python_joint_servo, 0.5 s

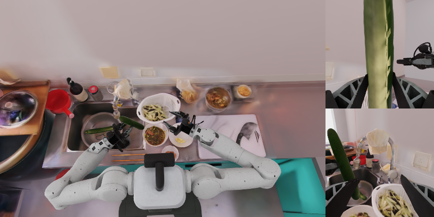R joints -130 2 106 -136 71 -11 5, 375 -59 496, 57 81 -12, 82 -57 1, 73. L joints 116 -18 -77 -110 -75 -42 -42, 356 162 463, 52 -79 33, -85 -53 7, 37. Camera -96 -3 1537, 45 -2 -89, -4 -100 1
right.servo_j([-2.267, 0.036, 1.849, -2.375, 1.233, -0.184, 0.092])
right.gripper.move(0.073)
left.servo_j([2.022, -0.322, -1.343, -1.922, -1.316, -0.733, -0.725])
left.gripper.move(0.037)

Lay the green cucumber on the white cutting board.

right.servo_j([-2.599, 0.390, 1.950, -2.287, 1.210, -0.644, -0.144])
right.gripper.move(0.074)
left.servo_j([1.576, -0.589, -1.129, -2.110, -1.429, -0.079, -0.374])
left.gripper.move(0.000)
